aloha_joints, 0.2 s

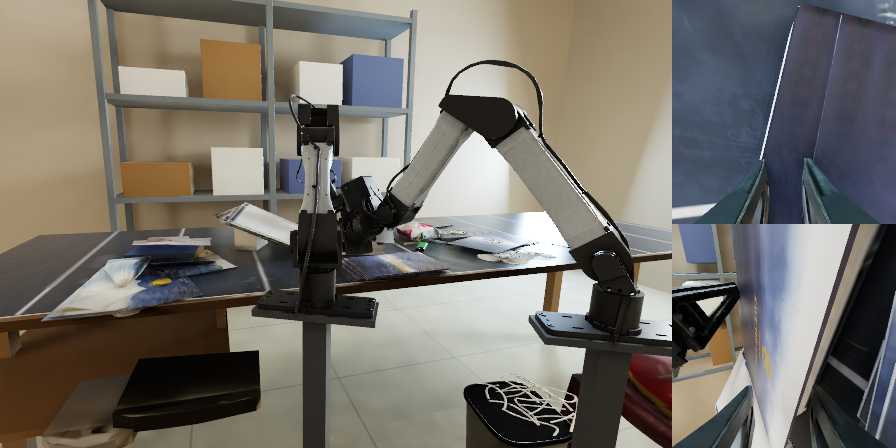R joints 64 129 72 29 34 106, 328 231 58, 83 41 -39, -34 -18 -92, 37. L joints 13 139 124 -71 27 77, 489 269 65, 15 -42 -89, -91 -42 4, 24. Camera -602 85 275, 97 18 -19, 19 -98 1
[0.232, 2.428, 2.157, -1.242, 0.464, 1.349, 0.25, 1.117, 2.255, 1.261, 0.497, 0.602, 1.854, 0.38]

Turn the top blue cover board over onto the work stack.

[0.226, 2.395, 2.094, -1.206, 0.438, 1.353, 0.32, 1.117, 2.255, 1.261, 0.497, 0.602, 1.854, 0.38]
